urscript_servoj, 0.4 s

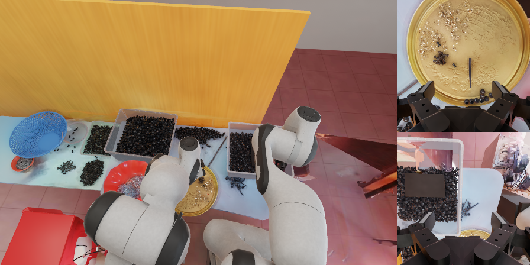R joints -9 -36 -15 -149 -8 113 27, 328 -300 321, 0 2 -100, -100 -1 0, 85. L joints 0 -19 -20 -170 -11 153 99, 314 59 123, 3 2 -100, -44 90 0, 85. Camera -84 -3 1178, 52 3 -86, 7 -100 1
servoj([-0.1521, -0.6234, -0.2556, -2.5932, -0.1461, 1.9801, 0.4787]) # right
rq_move(0) # right
servoj([-0.0068, -0.3298, -0.3507, -2.9667, -0.1917, 2.6711, 1.7260]) # left
rq_move(1) # left

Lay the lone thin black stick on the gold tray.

servoj([-0.0271, -0.3497, -0.3368, -2.9689, -0.1890, 2.6522, 1.7158]) # left
